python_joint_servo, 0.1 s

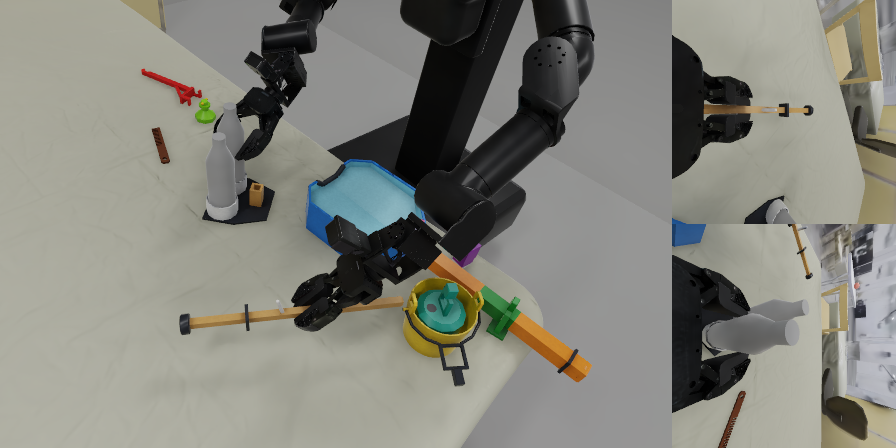R joints -9 -28 37 -108 -45 29 -38, 509 -101 125, 84 12 -54, 14 -99 -1, 61. L joints -68 45 -96 -50 72 11 -22, 639 338 107, 60 -35 -72, -52 -86 -1, 14. Camera 989 687 865, -52 -46 -72, -75 65 13
right.servo_j([-0.154, -0.484, 0.643, -1.878, -0.778, 0.501, -0.665])
right.gripper.move(0.061)
left.servo_j([-1.183, 0.785, -1.668, -0.875, 1.263, 0.187, -0.381])
left.gripper.move(0.014)

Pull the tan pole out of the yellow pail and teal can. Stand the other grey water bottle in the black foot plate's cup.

right.servo_j([-0.153, -0.475, 0.653, -1.843, -0.757, 0.470, -0.648])
right.gripper.move(0.020)
left.gripper.move(0.000)
